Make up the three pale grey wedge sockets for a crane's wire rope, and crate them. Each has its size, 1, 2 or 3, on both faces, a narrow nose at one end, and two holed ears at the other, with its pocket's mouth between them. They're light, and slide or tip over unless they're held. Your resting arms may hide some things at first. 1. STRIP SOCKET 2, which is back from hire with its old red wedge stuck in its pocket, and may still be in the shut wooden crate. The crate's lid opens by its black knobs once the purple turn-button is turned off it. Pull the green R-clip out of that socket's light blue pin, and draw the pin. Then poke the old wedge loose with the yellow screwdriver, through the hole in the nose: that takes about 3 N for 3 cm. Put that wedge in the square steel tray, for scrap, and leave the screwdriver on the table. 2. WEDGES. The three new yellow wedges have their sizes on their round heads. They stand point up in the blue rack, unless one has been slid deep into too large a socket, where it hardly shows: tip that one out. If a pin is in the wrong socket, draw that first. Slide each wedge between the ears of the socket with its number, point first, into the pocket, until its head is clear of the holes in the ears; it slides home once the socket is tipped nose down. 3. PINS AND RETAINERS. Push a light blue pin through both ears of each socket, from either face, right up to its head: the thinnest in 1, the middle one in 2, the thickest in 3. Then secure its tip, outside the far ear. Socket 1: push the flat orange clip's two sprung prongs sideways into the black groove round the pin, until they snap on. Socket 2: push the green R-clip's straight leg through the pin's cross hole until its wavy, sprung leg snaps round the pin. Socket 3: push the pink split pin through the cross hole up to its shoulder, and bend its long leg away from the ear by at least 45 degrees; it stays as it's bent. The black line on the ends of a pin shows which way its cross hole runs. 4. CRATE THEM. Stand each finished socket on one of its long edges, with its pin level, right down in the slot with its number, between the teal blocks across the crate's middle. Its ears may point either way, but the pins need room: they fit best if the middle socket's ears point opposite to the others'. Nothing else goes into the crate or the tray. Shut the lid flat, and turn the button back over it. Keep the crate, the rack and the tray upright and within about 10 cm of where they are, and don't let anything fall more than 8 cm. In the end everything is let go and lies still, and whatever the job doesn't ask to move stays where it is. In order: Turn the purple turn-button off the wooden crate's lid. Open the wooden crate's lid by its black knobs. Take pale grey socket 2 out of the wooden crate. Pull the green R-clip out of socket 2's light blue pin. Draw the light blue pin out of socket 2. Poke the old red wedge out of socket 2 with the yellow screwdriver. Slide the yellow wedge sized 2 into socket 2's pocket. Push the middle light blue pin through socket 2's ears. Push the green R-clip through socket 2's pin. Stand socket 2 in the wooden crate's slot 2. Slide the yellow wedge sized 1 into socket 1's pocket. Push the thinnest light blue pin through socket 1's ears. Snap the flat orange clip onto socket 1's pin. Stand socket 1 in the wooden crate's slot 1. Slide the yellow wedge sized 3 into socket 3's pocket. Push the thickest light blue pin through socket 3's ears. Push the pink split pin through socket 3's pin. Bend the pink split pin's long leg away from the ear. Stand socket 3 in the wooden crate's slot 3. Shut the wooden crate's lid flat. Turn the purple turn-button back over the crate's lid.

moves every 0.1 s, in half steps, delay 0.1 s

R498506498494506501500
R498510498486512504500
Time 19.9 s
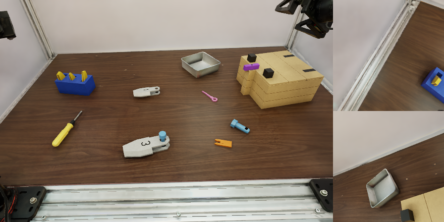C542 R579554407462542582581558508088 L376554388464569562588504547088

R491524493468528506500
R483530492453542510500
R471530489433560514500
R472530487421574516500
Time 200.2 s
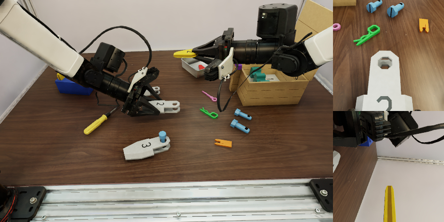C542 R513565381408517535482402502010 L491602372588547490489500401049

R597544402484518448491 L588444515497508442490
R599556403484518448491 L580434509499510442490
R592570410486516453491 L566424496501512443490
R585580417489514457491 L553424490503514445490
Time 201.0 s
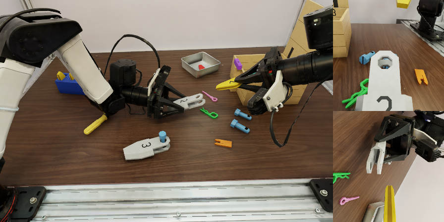C542 R537575358426550545450415514010 L507599370597510477478496403049

R479522496 L509456491506504479490
R466520502 L508458497506500483490
R466510504 L506464503507498487490
R469498508505500507491 L507472505505496489490
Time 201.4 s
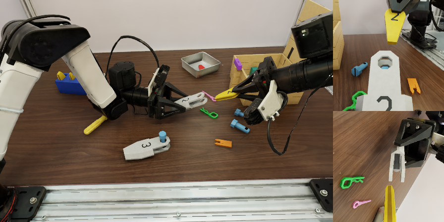C542 R535582357430557544444419516010 L508596368596503473473498404049

R479484507505502511491 L507478505505494491490
R482480504505502511491 L505480507503494494490
R488482501503500510491 L505482507503494494490
R488484499501500510491 L505486507503494496490
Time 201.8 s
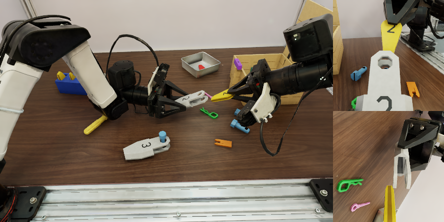C542 R533582358431556545444419515010 L508595368596502472472499404049

R490486497501500508491 L503488508502494496490
R490486497501500508491 L503492506
R492488497501498506491 L502496504
R494490499 L500498504
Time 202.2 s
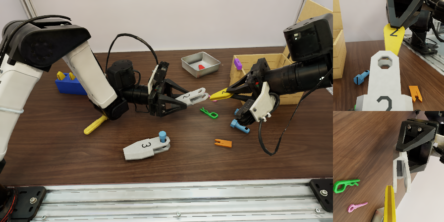C542 R532581358430555545446417515010 L509593368597500474474500403049

R498494500
R498496498
hold
hold
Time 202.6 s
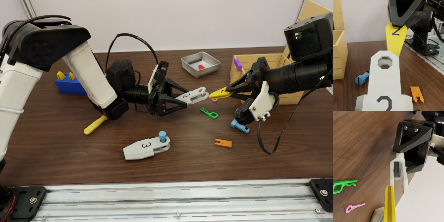C542 R532581358429553546447417514010 L509593369597500475475501403049

hold
hold
hold
hold
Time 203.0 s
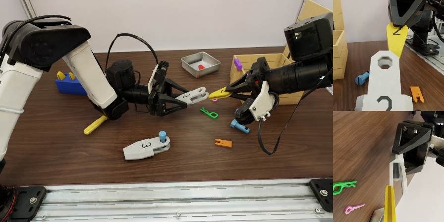C542 R532581358428553545447417514010 L509593369597500475475501403049

hold
L500506498
L502510496498502502490
L503512492
L505512487498504502490
L505512487
L503512492
L501512494
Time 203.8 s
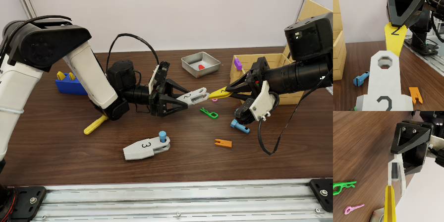C542 R532581358428553545447416514010 L510593368597500474474501403049

L500512496
L500514496
L500512496
L500510496
L500506498
hold
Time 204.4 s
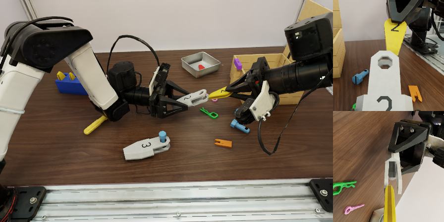C542 R532581358428553545447416514010 L510594368597500474474500403049

hold
L503502494
L507500487500504502490
L508500483
L510500481500504500490
L506496485
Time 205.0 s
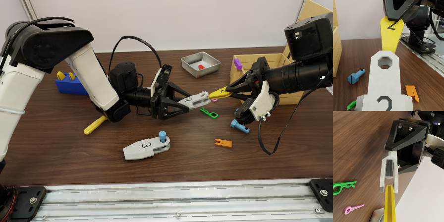C542 R532581358428553545447416514010 L511595366596501472472498404049

L507496487504504498490
L507496487
L505496489
L503496492
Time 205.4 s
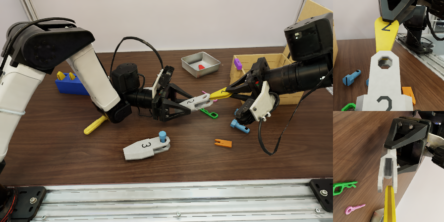C542 R532581358428554545446417514010 L512595364596501471471498404049

R500496502 L501496494
R498494502 L502496496
R498494502 L502496498
R498496500 L500496498
R498494502 L500496498
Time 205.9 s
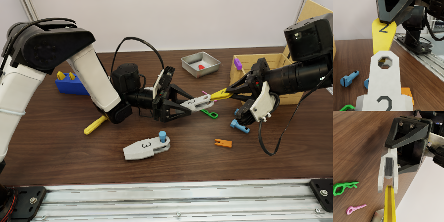C542 R532581357429554545446417515010 L512595363595501470470498405049

R498494502
R498494502
R498496502
R498494502
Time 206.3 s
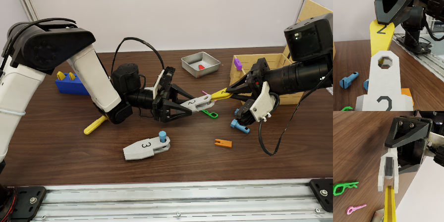C542 R532581357429554545446417515010 L512595363595501470470500405049

R498496500
R498496500
R494502499494496503491
R492510499489492505491
R484516500489490505491
R476520501489490505491
R470522500492492503491
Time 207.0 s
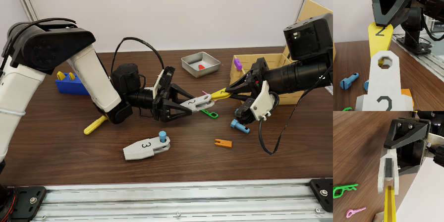C542 R531582358427554542448416516010 L512595363595500470470500405049

R472522501494496501491
R476518501
R478514499
R478512499
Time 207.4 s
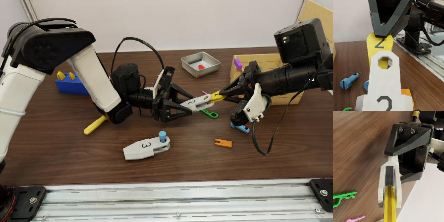C542 R528584359425554539448416515010 L512595363595500470470500405049

R480514500496500500491
R480514502
R484512502
R486510502
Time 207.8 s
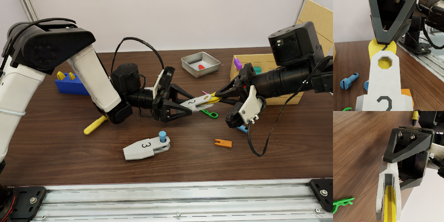C542 R525586359425553538448416515010 L512595363595500470470500405049

R490508501
R492506501
R494506501
R494504499
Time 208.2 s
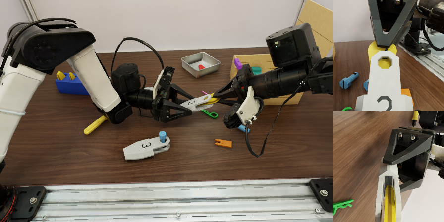C542 R525586359425553538448416514010 L512595363595500470470500405049

R494504499
R496504498
hold
hold
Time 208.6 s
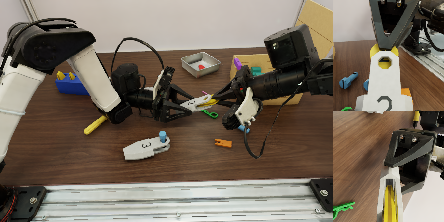C542 R524587359425554538448416516010 L512595363595501470470500405049

hold
hold
hold
hold
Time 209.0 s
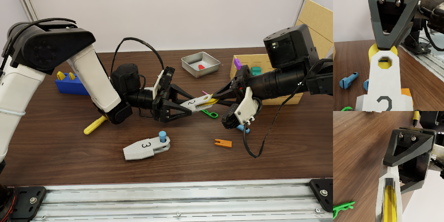C542 R524587359425554539448416517010 L512595363595501470470500405049

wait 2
R500502500498500500516
R500502500498500500516
R500502500498500500514
hold
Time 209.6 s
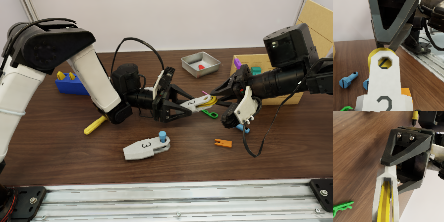C542 R524586359425553539449416516024 L512595363595501470470499405049

R502506498
R502506498
R505502495 L500496502
R509500495 L498496504
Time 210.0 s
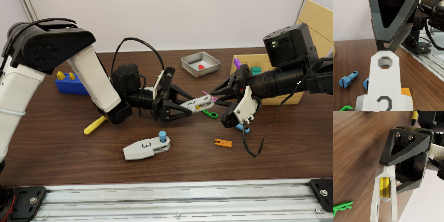C542 R524586359425553539449416517024 L512595363595501470470499405049

R527492487498500496500 L498496504
R542484477 L500496502
R557476475491508495514
R566478478487518493514
R562504495470538485509
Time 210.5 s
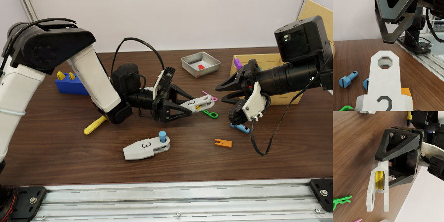C542 R527581357424552539450415517033 L512595363595501470470499405049

R556520509457558481500
R548534526445578476500
R546544533438592473500
R548554534432602470500
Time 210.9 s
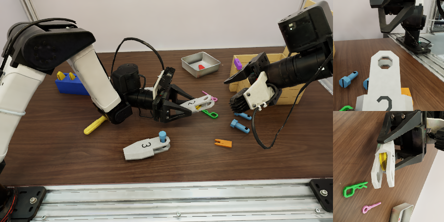C542 R532580358437563545453423543037 L512595363595501470470499405049

R555554536430608468500
R560550533430612468500
R566548528430612468500
R571546524432610468500
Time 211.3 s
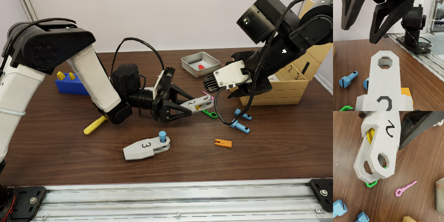C542 R533585365467584542475449582037 L512595363595501470470499405049

R575542521431610466500
R572538511433602466500
R565532504436596467500
R560528495440584471500
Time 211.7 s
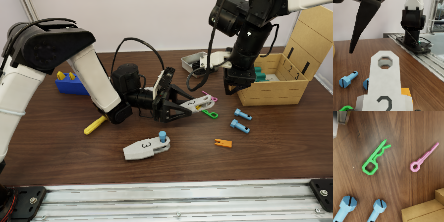C542 R537590374494597524518477596037 L512595363595501470470499405049

R553522492445576474500
R548516482453558477500
R544510477461544480500
R540504467470528484500
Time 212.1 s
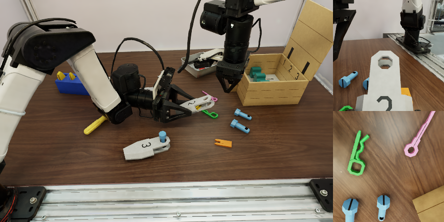C542 R540594379505600504549494587037 L512595363595501470470499405049

R534498466478516487500
R531496470483508490500
R527498475487504490500
R526498479489502491500
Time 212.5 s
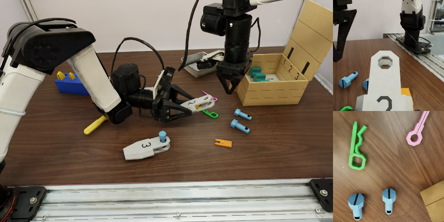C542 R541594377508600497556498583037 L512595363595501470470499405049

R526498481489502491500
R522498485491502491500
R517498488493500493500
R509500493
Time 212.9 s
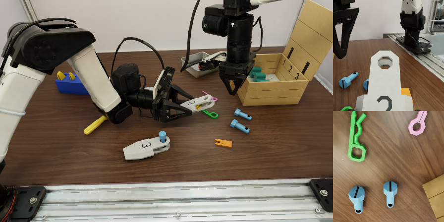C542 R544594375510599493557500582037 L512595363595501470470499405049

R503502496
hold
hold
hold
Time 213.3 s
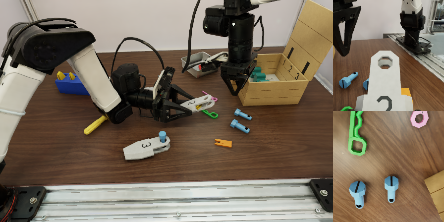C542 R544594374512599491557500582037 L512595363595501470470499405049

R500514500
R504526500
R506554501502500502500
R510584499
R512598497
R510596501
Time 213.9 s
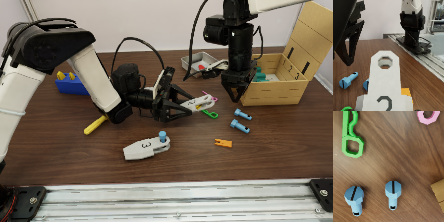C542 R546601373513599490557501582037 L512595363595501470470500405049

R505580507507500505500
R499566510507500505500
R495546513507500505500
R497532508504498503500
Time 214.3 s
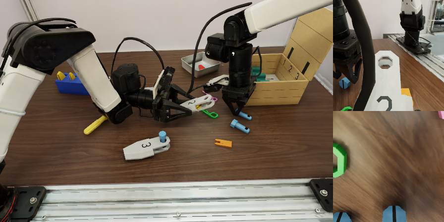C542 R547611372513599490558501582037 L512595363595501470470500405049

R501522506
R502518502
R504516500
R506514497
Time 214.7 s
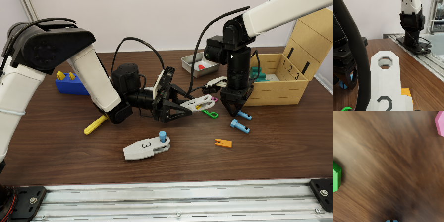C542 R547613373512599491558500582037 L512595363595501470470500405049

R506512497
R506512497
R506510497
R504506500
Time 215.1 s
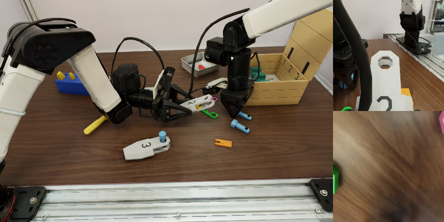C542 R547614373512599491558500582037 L512595363595501470470500405049

hold
hold
hold
hold
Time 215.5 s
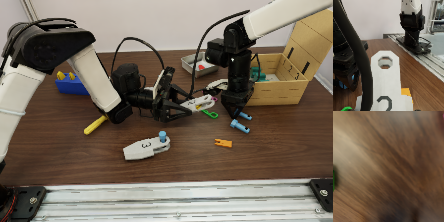C542 R547615373512599492557500582037 L512595363595501470470500405049

hold
R500498500500500500462
R500498500500500500462
R500498500500500500479
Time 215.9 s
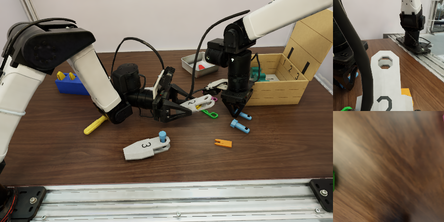C542 R547615373512599492557500582021 L512595363595501470470500405049

R500498500500500500481
R500498500500500500481
R500498500500500500481
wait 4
R500490500 L493504505498494504490
R500480500 L485506508499488506490
R498458500502502502490 L458516521496468519490
R496434500 L434530534496450531490
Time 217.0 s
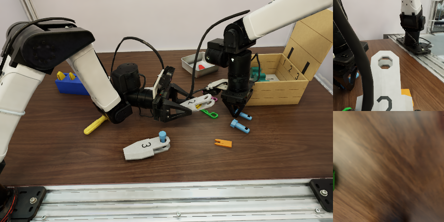C542 R548615372512599491557501582020 L512594363596501471471500404049

R471412508516502514490 L407544546495434545490
R447394514527504525490 L396552559498424553490
R409390517548508545490 L398558557499430557490
R375394517562510559490 L403566550499436557490
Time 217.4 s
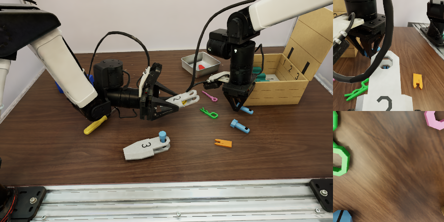C542 R546607373508600496557499582020 L500594367599516498498497400049

R349404516573512572490 L422566538498452549490
R339412519578514577490 L432568524495464543490
R342416527578518579490 L451562512494476533490
R345412537578520581490 L462554505493484525490
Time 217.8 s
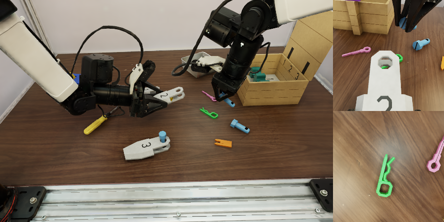C542 R529596371482595525559490580020 L492596373593532520521501402049

R358408539572520578490 L470544502494492517490
R368402540568518576490 L475536497495496513490
R382398538563518571490 L479530494497498510490
R393396533557516570490 L481528494497498508490
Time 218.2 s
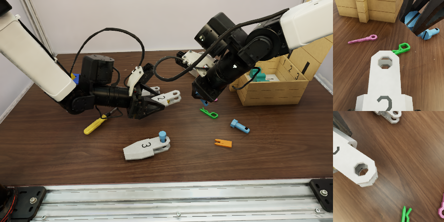C542 R512592372461577550564483575020 L490599374590538523524501403049

R403398528552514564490 L481526494497498508490
R410406523548514563490 L483522496497498506490
R420422520543512555490 L488514497
R427436513538510550490 L496506500
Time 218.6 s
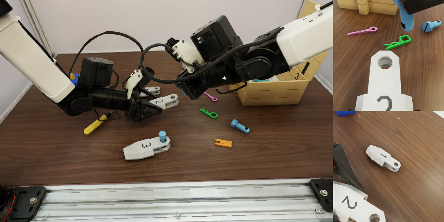C542 R500583374448554566570482569020 L488602373588541523525501403049

R445456511529510543490
R459470509524508535490
R475488507517506528490
R485502506513504525490
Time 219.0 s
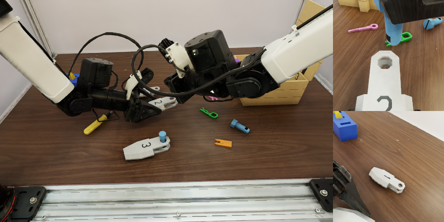C542 R494583375445540573574483565020 L487602373588541524526501403049

R488500503511502521490
R488494501510502519490
R486480502510502519490
R486476502508502517490
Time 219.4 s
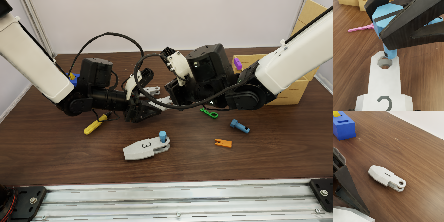C542 R494587376444538574575484564020 L487602373588542524526500403049

R486476502508500515490
R488478501508500513490
R488478499508500513490
R488480499506500513490
